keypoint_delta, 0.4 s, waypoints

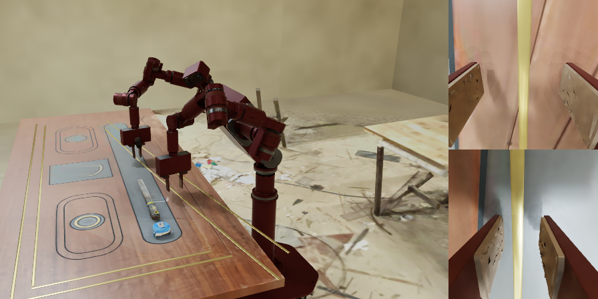R -437 775 2041, 0 100 0, -86 -1 -51, 23. L -209 774 1667, 0 100 1, 85 0 53, 52. Base. Head 46 46. Camera 801, 0 34 94, 100 0 0

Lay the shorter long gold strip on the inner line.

R502512503495500498503500503 L500515500 B500500500
